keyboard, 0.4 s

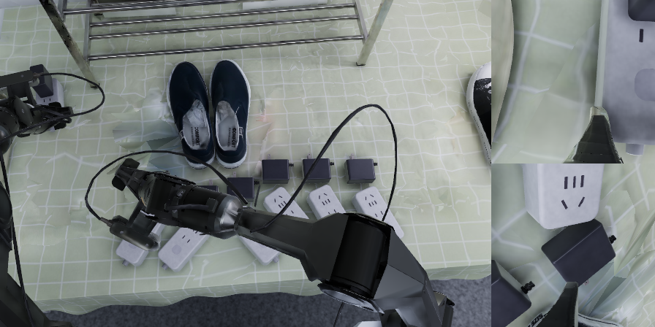R -182 741 266, -36 84 41, -79 -50 34, 83. L -435 819 449, -12 88 45, 96 0 27, 51. Camera 854, 0 92 39, 100 0 0

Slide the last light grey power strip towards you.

R> f1 s6 k6 e9 j11 L> d9 s17 e3 x3
